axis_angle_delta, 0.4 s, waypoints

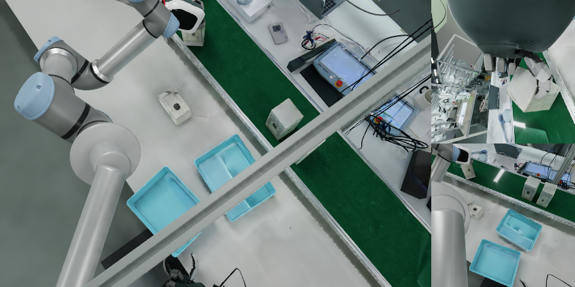R -25 -11 135, 31 95 3, -95 30 7, 96, tips 39 54 200, 47 167 207, 32 113 125, 3 132 142, -23 143 118. L 511 796 353, 33 46 -82, 80 -59 0, 77, tips -26 70 201, -32 162 208, -19 114 125, -3 124 104, 16 127 84. Camera 152 3 1516, 14 23 -96, 86 -51 0

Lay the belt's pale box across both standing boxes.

right rotation: 0.32 -0.93 -0.20 0.7
left position: -2.9 -2.7 9.0; rotation: -0.96 -0.27 0.10 12.2; gripper: 5.5
